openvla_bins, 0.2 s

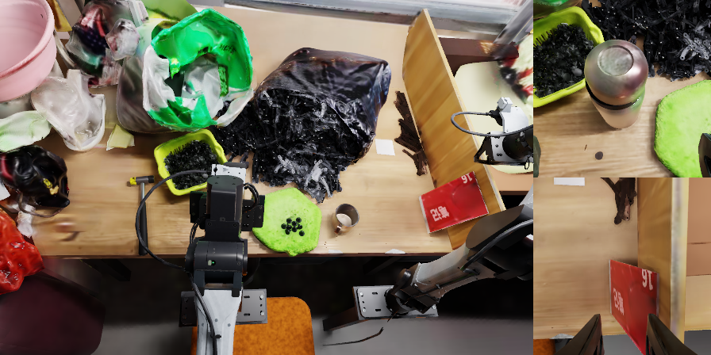R 511 -47 762, -7 20 98, 100 3 6, 29. L -80 43 698, -5 -32 95, 100 6 7, 97. Camera 854, 9 -48 -87

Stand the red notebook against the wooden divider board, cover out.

done
